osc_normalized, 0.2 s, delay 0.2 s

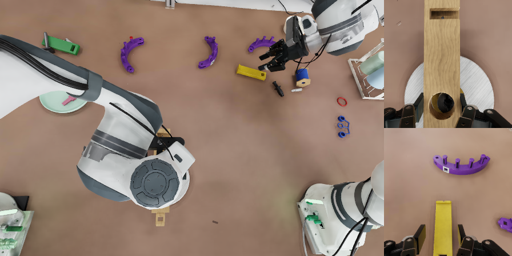R 557 -373 80, 16 61 -77, 97 -24 1, 52. L 107 32 67, 20 1 -98, 0 -100 -1, 53. Camera -3 7 706, 38 -11 -92, -4 -99 10

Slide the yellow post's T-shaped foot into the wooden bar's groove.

[0.000, 0.000, 0.000, 0.000, 0.000, 0.000, -0.18, 0.000, 0.000, 0.000, 0.000, 0.000, 0.000, 0.70]
